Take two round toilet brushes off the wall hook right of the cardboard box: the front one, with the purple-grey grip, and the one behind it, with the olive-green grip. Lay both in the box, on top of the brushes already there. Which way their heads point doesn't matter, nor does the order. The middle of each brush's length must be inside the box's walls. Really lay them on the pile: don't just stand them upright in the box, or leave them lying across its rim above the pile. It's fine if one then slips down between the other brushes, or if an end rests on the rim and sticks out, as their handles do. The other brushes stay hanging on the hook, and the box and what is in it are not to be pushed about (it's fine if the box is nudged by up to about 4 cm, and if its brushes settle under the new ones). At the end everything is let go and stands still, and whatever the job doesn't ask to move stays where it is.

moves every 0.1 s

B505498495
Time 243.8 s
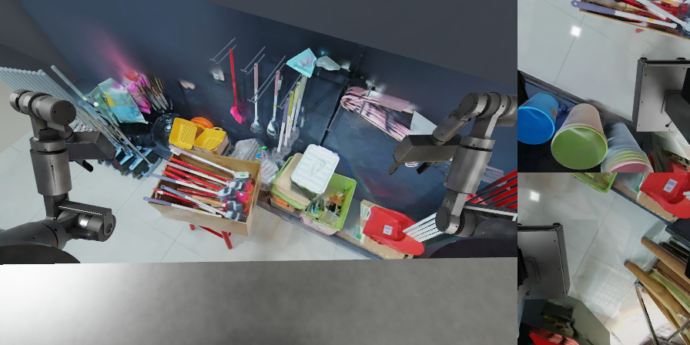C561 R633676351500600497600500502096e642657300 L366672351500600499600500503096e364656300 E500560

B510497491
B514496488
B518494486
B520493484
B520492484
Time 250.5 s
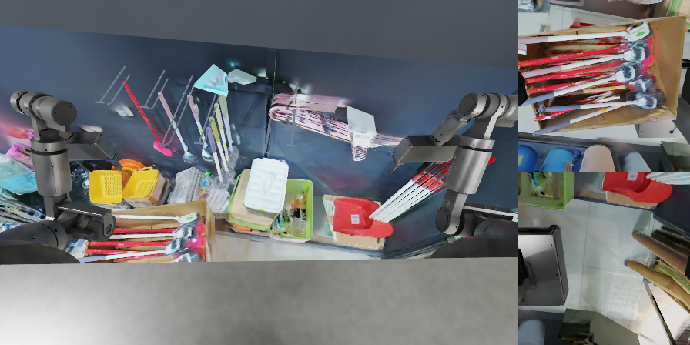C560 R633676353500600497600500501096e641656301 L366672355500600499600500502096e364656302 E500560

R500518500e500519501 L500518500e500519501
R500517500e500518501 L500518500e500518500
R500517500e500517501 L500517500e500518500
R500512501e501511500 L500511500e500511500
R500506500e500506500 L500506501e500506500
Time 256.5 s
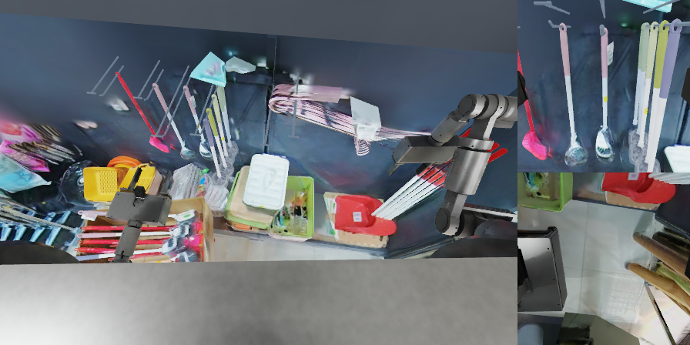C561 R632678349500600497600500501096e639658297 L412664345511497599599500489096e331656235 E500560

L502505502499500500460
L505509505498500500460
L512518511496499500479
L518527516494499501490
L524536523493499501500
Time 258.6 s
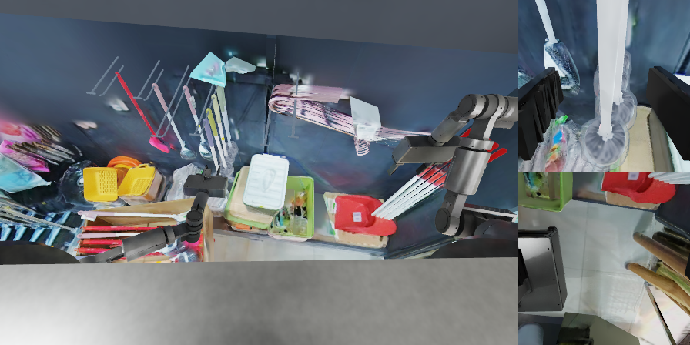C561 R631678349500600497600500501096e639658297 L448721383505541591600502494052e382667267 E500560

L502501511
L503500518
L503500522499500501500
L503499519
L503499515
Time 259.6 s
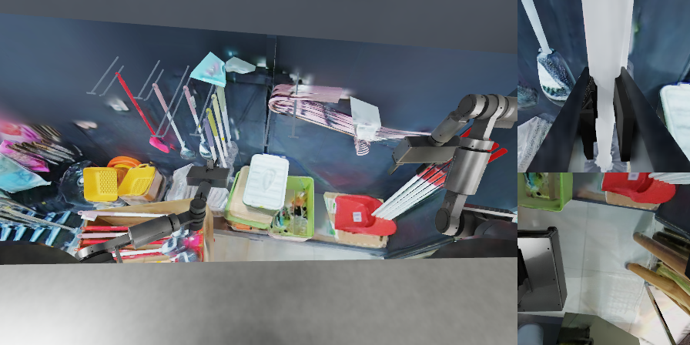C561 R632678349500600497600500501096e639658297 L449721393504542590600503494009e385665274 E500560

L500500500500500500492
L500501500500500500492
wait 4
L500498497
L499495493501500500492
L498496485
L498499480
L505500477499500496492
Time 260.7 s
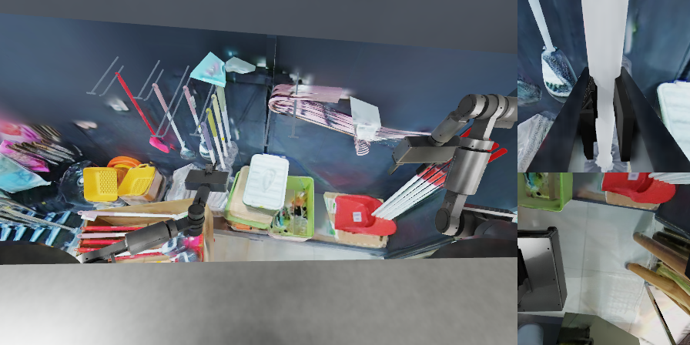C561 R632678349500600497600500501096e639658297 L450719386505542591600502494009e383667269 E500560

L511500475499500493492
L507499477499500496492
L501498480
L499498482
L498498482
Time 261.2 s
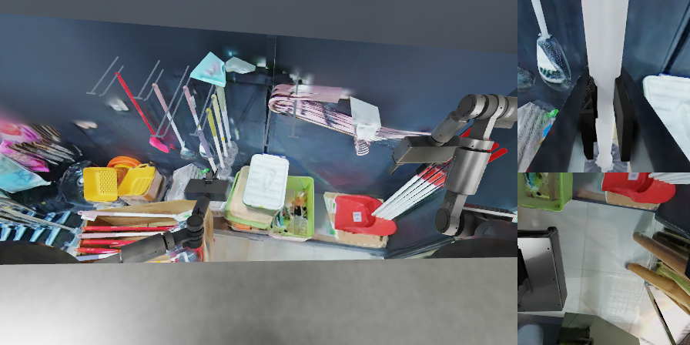C561 R632678349500600497600500501096e639658297 L452717375507542590600496494009e381668261 E500560

L497498481501500499492
L497498479502500499492
L495496473501499498492
L493493467500498496492
L483486467496493491492
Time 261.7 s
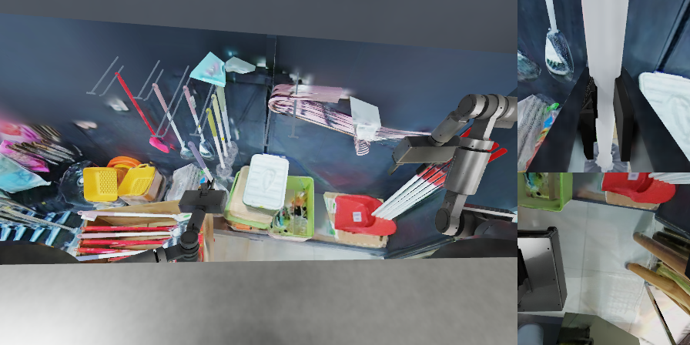C561 R632678349500600497600500501096e639658297 L448714361506541591599490498009e376668250 E500560

L474480469492488486492
L469481475490486484492
L466484480489486484492e489496472
L463487484489486484492e490496477
L462490486488486485492
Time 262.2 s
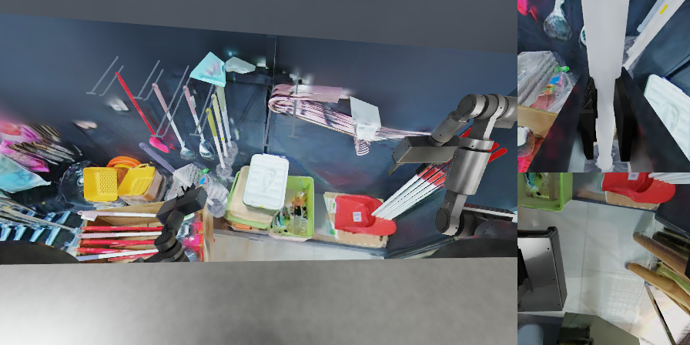C561 R632678349500600497600500501096e639658297 L430705350498558581589464528009e371666234 E500560

L459496488487485486492
L458499490487485486492
L456503491486485486492
L454506492486485487492
L452510494486485488492
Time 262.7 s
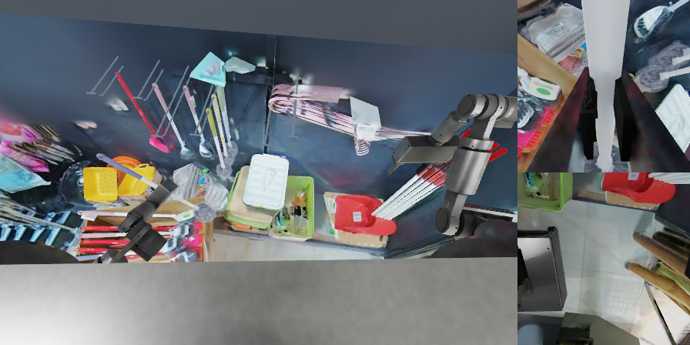C561 R632678349500600497600500501096e639658297 L408706344495577564568456559009e370665228 E500560

L451515494485485488492
L450519495485485489492
L449522496485485490492
L448527496484485490492
L447530496484485490492
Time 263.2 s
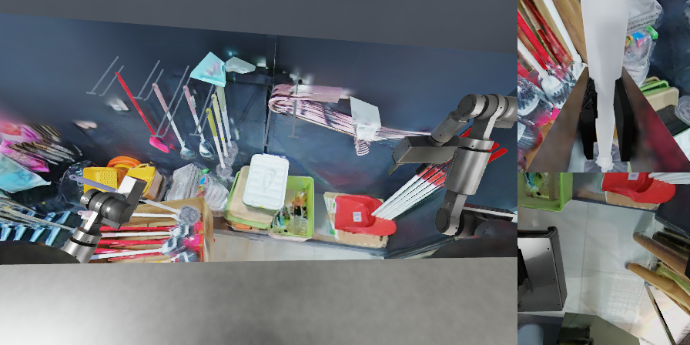C561 R632678349500600497600500501096e639658297 L381718340499593536537467587009e365667235 E500560

L448533496484486492492
L449537495484486492492
L451540495485486492492e490502527
L453541495485486493492e490502530
L460543495486487494492
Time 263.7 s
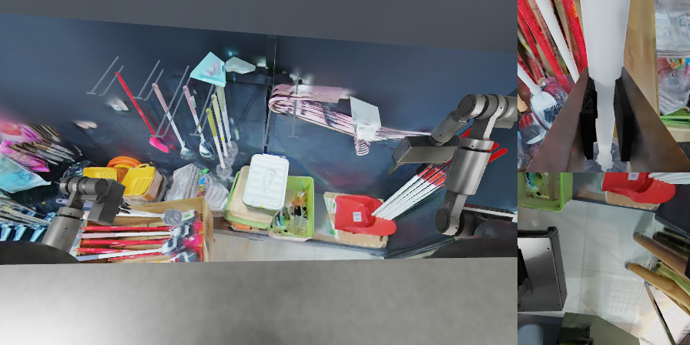C561 R631678349500600497600500501096e639658297 L354739336508599507509492599009e357668250 E500560

L463545496488488495492
L475541497492492496492
L485535498495495498492
L492524498497498499492
L496514500
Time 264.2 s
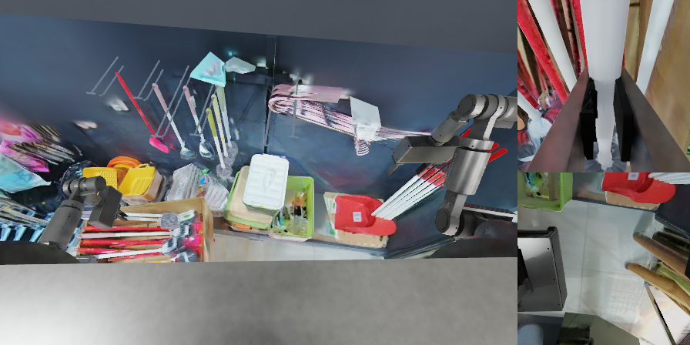C561 R631678349500600497600500501096e639658297 L342760334514599495495506600009e353667261 E500560

L498507500
hold
hold
hold
L500505501
L500511501500499501492
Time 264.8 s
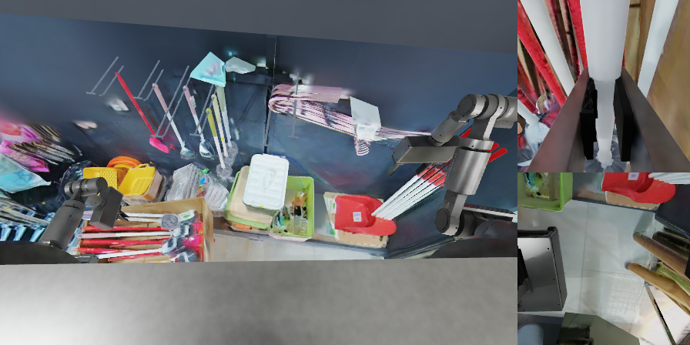C561 R631678349500600497600500501096e639658297 L342762334514599495495506600009e353667262 E500560

L500518500
L501523500500500501492
L501519500
L501514500
L500511500
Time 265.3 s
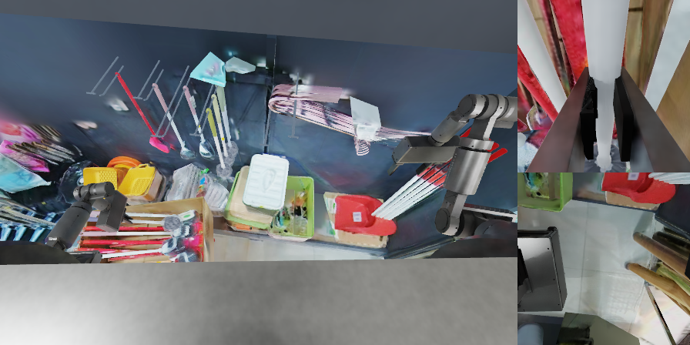C561 R631678349500600497600500501096e639658297 L342772335513599495494506600009e354667265 E500560

L500509500
L500505500
hold
hold
hold
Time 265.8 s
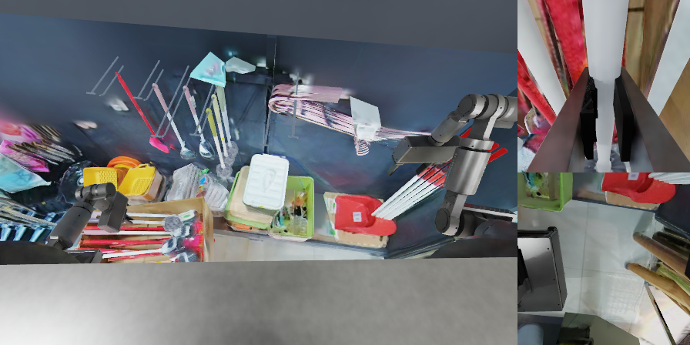C561 R631678349500600497600500501096e639658297 L342773335513599495495506600009e354667266 E500560

L500500500500500500525
L500500500500500500525
L500500500500500500509
hold
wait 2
L500496500
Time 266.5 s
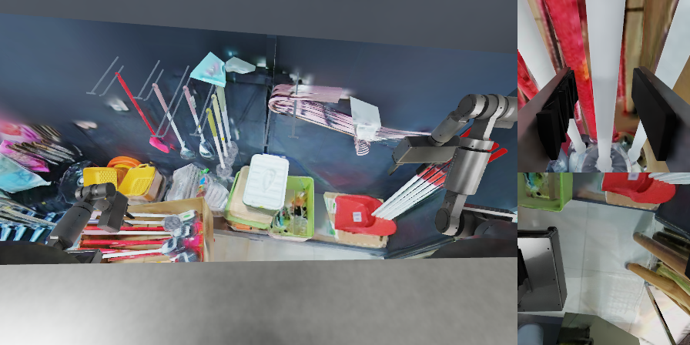C561 R631678349500600497600500501096e639658297 L342773335513599495495506600033e354667265 E500560

L500491500
L501480500
L502471501500500501500
L513466508504506504500
L524463514507511507500
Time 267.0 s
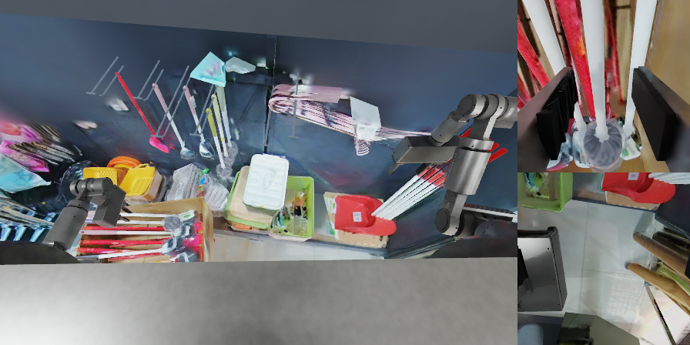C561 R631678349500600497600500501096e639658297 L344760337510599497498503600033e355667261 E500560

L535469518509514509500
L542475523510517510500
L545481524511517511517
L545484524512517511517
L546485523511518510500
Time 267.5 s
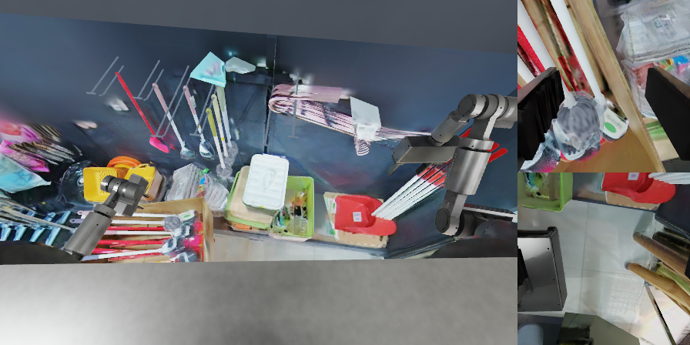C561 R631678349500600497600500501096e639658297 L368746351490598519533485593050e366669255 E500560

L546486523511518510500
L546486523511517511500
L547487523511517511500
L547487523511517510500
L546487522511517510500
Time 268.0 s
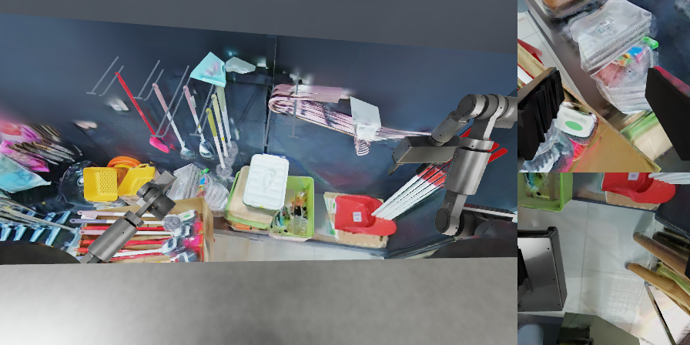C561 R632678349500600497600500501096e639658297 L392738364481587544565478572050e374669255 E500560

L547487521512517510500
L547487520512517510500e514499502
L546487519512518510500
L547486519512518510500
L546487518512517511500
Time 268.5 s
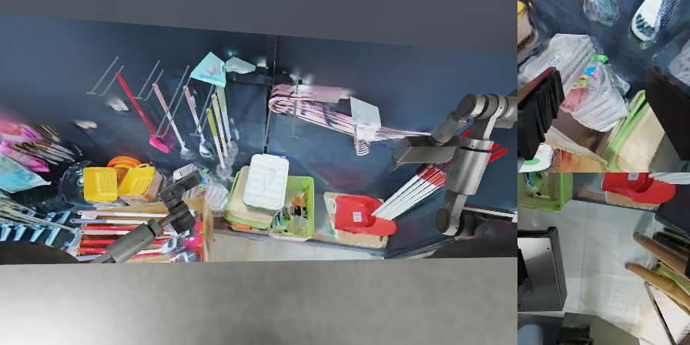C561 R632678349500600497600500501096e639658297 L418730376484570569589480541050e380668259 E500560

L546487518512517511500
L545487518511517510500
L544487518512517510500
L543488519512516510500
L541490520511516510500
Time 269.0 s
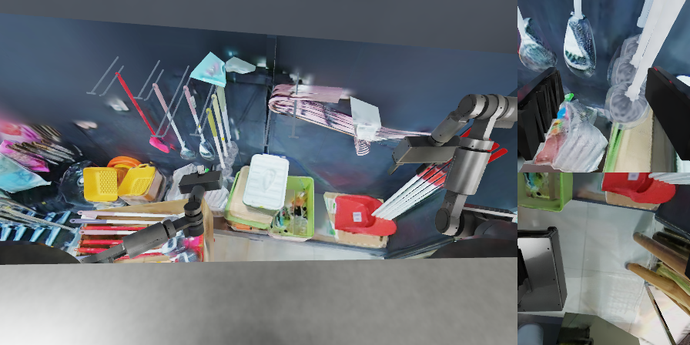C561 R632678349500600497600500501096e639658297 L442723386498551586600494506050e384667268 E500560

L533491522509513507500
L524494523506509505500
L514497518504504503500
L506498513502501501500
L503499507
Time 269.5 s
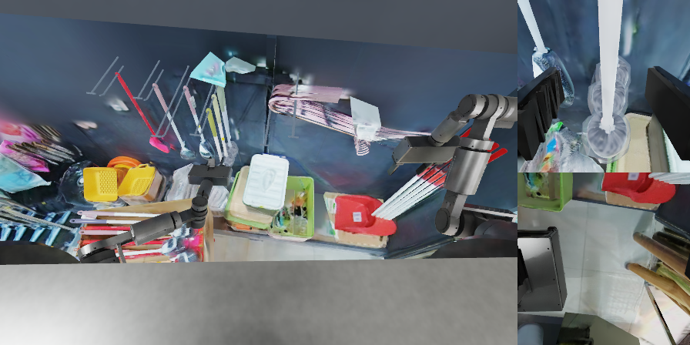C561 R632678349500600497600500501096e639658297 L451721395504543590600501495050e387665277 E500560

L501499502
hold
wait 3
L500501503
L501501507
L502500513
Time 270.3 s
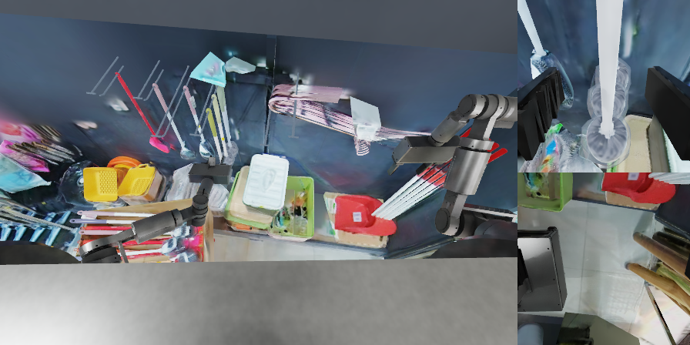C561 R632678349500600497600500501096e639658297 L451721397504543590600501495050e388664279 E500560

L503500517500501500500
L503499519
L502499519
L502500514
L502500510
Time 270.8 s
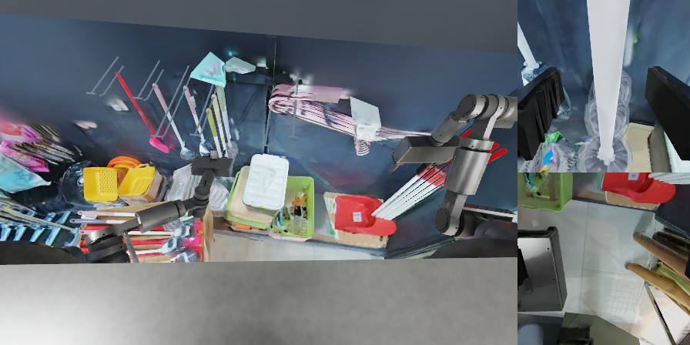C561 R632678349500600497600500501096e639658297 L452721405505543590600501494050e391661285 E500560

L501500505500500500460
L500499501500500500460
L500500500500500500474
L500500500500500500485
L500500500500500500485
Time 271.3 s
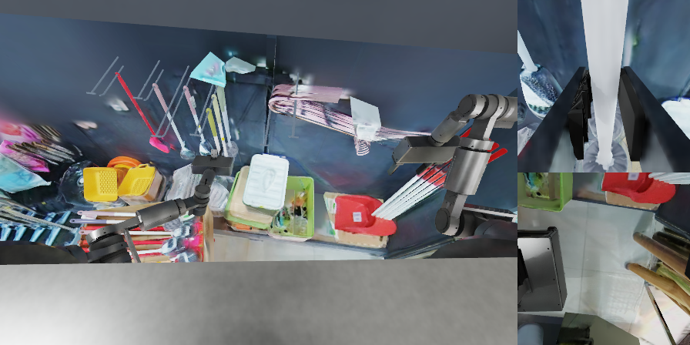C561 R632678349500600497600500501096e639658297 L453721406505543590600501494016e391661286 E500560

L500500500500500500486
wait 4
L500498497
L499496493499500499490
L498497485
L497499479
L495501472
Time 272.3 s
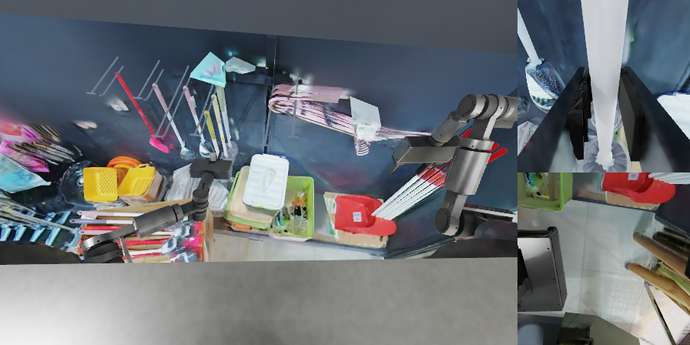C561 R632678349500600497600500501096e639658297 L452719399506544590600500494016e388664280 E500560

L494501466
L495502465
L495502465
L496500472
L497500478
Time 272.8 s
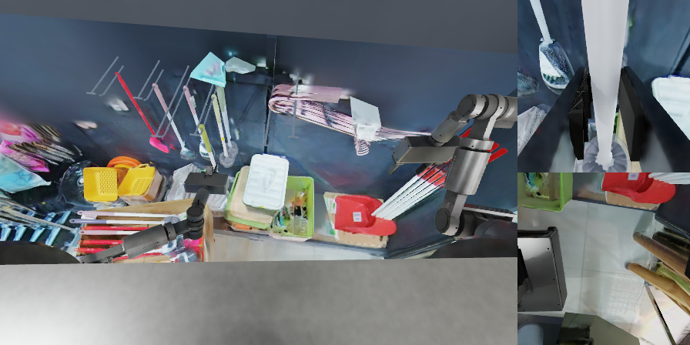C561 R632678349500600497600500501096e639658297 L450719383505544590600500494015e382667267 E500560

L497499481
L497499482
L497498482
L497498482
L498499480501500500490
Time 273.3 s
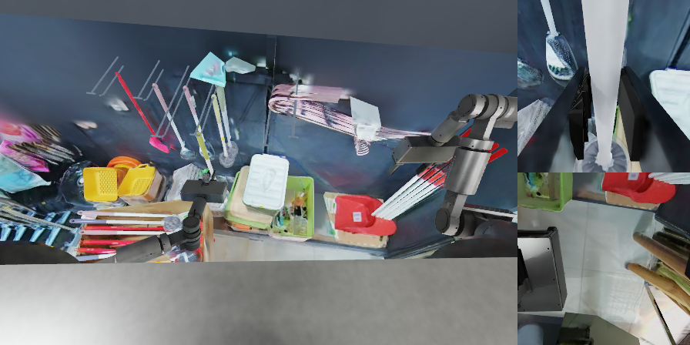C561 R632678349500600497600500501096e639658297 L448717373505544590600500494015e378668259 E500560

L497499479502500500490
L495497473501499497490
L494495468500498494490
L487493468496495489490
L480491469492492483490
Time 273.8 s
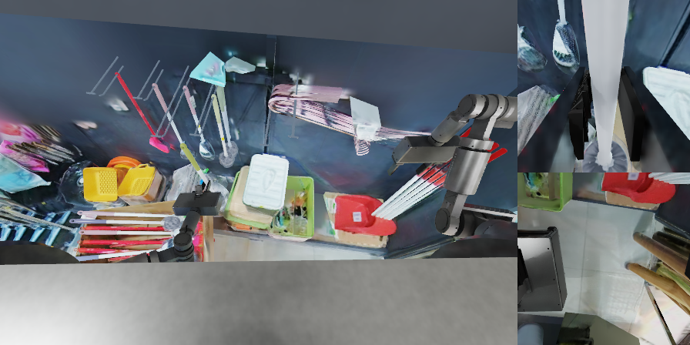C561 R632678349500600497600500501096e639658297 L445714359506544590599490498015e372668248 E500560

L475492473490491481490e476496472
L473494476490491481490e476495475
L472497479490490481490
L471499479489489481490
L469500480489489482490
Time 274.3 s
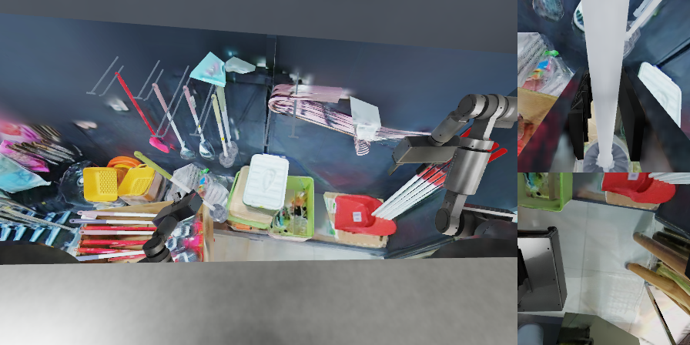C561 R632678349500600497600500501096e639658297 L430711347509558581587456521016e361665233 E500560

L467503480488489483490
L465505479488489483490
L464506478488488483490
L462509477487487484490
L461511477487487485490
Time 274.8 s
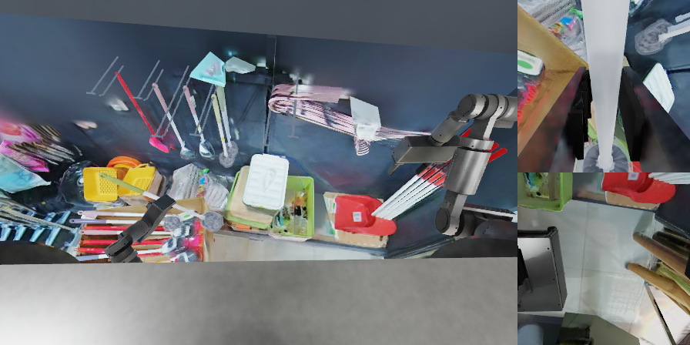C561 R632678349500600497600500501096e639658297 L409715334514573567559439554016e347658220 E500560

L459514475486487486490
L457516473485487487490
L455518471485487488490
L454520470484486489490
L453523468483486491490
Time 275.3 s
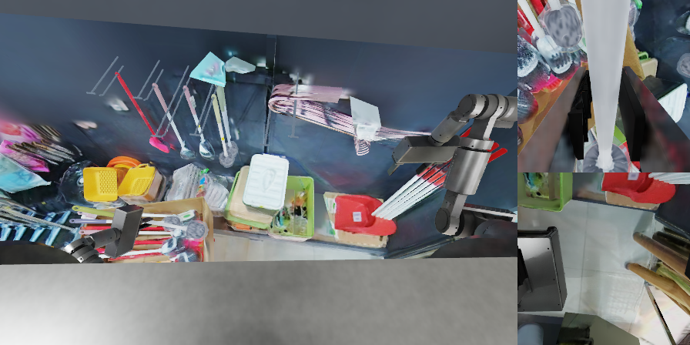C561 R632678349500600497600500501096e639658297 L386725318518586547527449582016e332649212 E500560

L453524467482487493490
L453526466481487495490e479486497
L454527467481487496490e483488498
L456528466481487497490
L457530466481488498490
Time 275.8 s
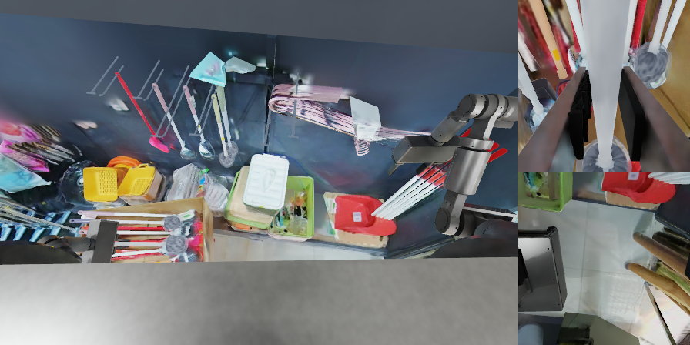C561 R632678349500600497600500501096e639658297 L362740299519597518501482598016e321642213 E500560

L461533468482489499490
L464535471483490500490
L475533480488493501490e504509510
L485531489493496501490e511513507
L495523494496497500490
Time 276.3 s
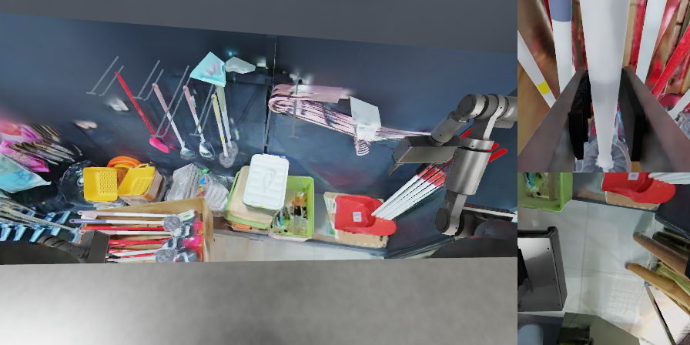C561 R632678349500600497600500501096e639658297 L348757287517598497487505599016e319644218 E500560

L498514498
L499507499
hold
hold
hold
L501505500
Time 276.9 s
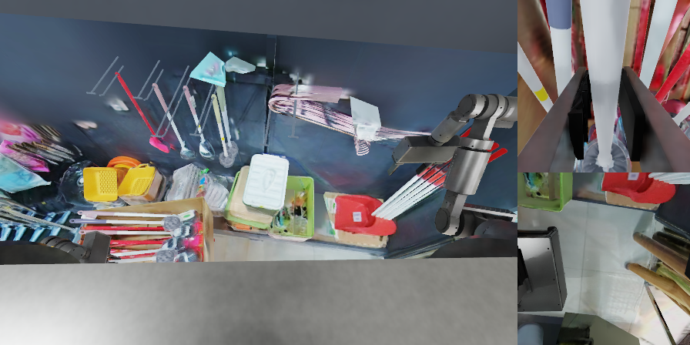C561 R632678349500600497600500501096e639658297 L347760286517598497486506599016e320645219 E500560

L501511500
L500518500499500502490
L500523500
L502519501
L501513500
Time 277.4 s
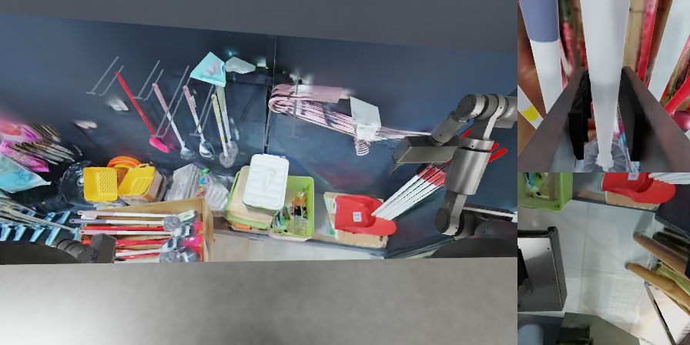C561 R632678349500600497600500501096e639658297 L347769286515599496486506599016e324649222 E500560

L500510500
L500509500
L500505501
L500502500
hold
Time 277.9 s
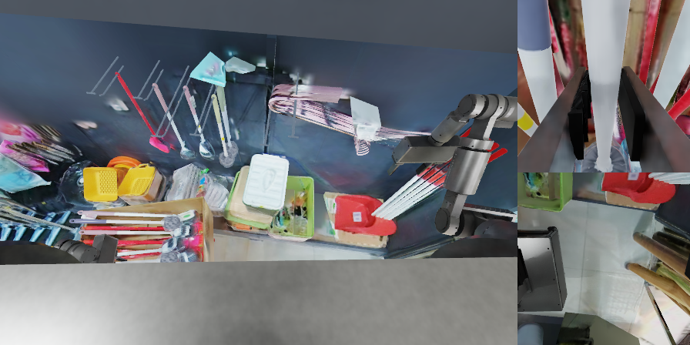C561 R632678349500600497600500501096e639658297 L347772286516599496486506599016e325650223 E500560

hold
L501500500500500501519
L500500500500500501519
L500501500500500500507
hold
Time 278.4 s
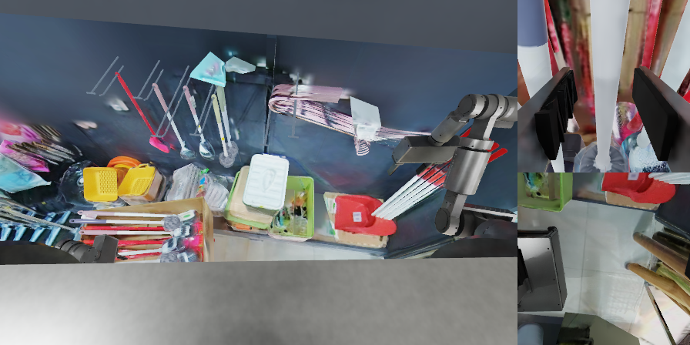C561 R632678349500600497600500501096e639658297 L348772286515599496486506599034e325650223 E500560

hold
hold
L500495500
L500491500
L500482500
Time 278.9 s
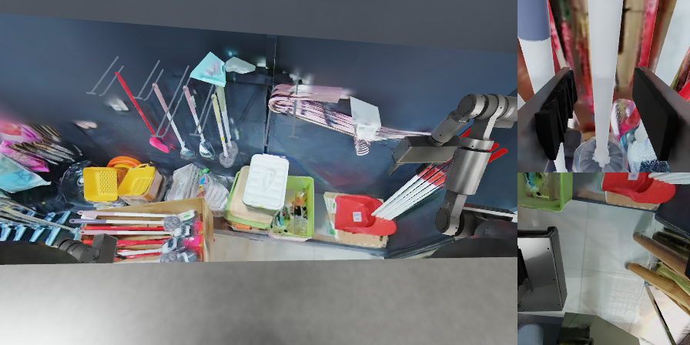C561 R632678349500600497600500501096e639658297 L348769286515599496486506599034e324649222 E500560

L500473500
L499462499
L499454499
L499451500500501500540
L499450500500501500540e492487486
